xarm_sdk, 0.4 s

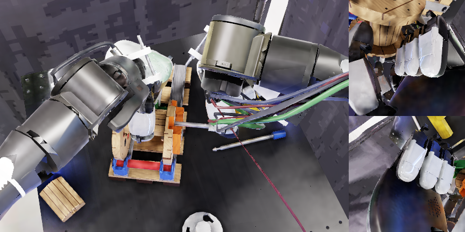R 442 -97 110, -34 32 -88, -82 36 45, 11, tips 33 87 68, 33 51 74, 25 75 6, 39 75 -6, 52 74 -22. L 495 27 114, -28 -16 -95, 91 -36 -20, 46, tips 22 -103 71, 21 -32 74, 23 -72 9, 39 -70 -3, 56 -67 -12. Camera 171 74 698, 47 -14 -87, -29 -96 0
right.set_servo_cartesian([442.4, -96.5, 109.7, 153.1, 8.2, -117.9])
right.set_gripper_position(98)
right.move_thumb(33.3, 87.3, 68.3)
right.move_index(33.3, 50.7, 73.6)
right.move_middle(24.6, 74.8, 6.2)
right.move_ring(39.4, 75.1, -6.1)
right.move_little(52.2, 74.2, -22.3)
left.set_servo_cartesian([495.0, 27.3, 113.8, -168.0, 14.4, 71.2])
left.set_gripper_position(412)
left.move_thumb(22.3, -103.0, 70.7)
left.move_index(21.0, -31.8, 73.5)
left.move_middle(22.7, -72.2, 8.8)
left.move_ring(39.3, -70.5, -3.2)
left.move_little(55.8, -67.1, -12.2)

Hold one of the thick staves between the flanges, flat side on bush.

right.set_servo_cartesian([448.2, -83.4, 109.4, 153.0, 8.2, -117.5])
right.set_gripper_position(0)
right.move_thumb(33.3, 87.6, 68.3)
right.move_index(33.3, 50.6, 73.6)
left.set_gripper_position(0)
left.move_thumb(22.3, -103.6, 70.7)
left.move_index(20.9, -31.5, 73.6)
